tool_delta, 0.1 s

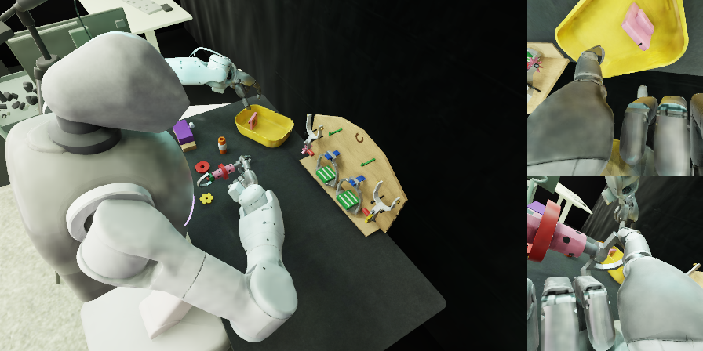R -86 780 680, -48 -25 84, 21 -96 -16, 65, tips -58 -59 202, -56 -138 201, -27 -79 96, -7 -82 91, 12 -87 82. L -55 792 1044, 17 98 -9, 42 1 91, 73, tips -60 54 197, -61 141 197, -26 79 97, -7 82 92, 11 86 82. Camera 926, 0 78 63, 100 0 0

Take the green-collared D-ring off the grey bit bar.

R498500499499499501456i500500500 L500500500500500500502t500501500i500500500m500500500l500500500
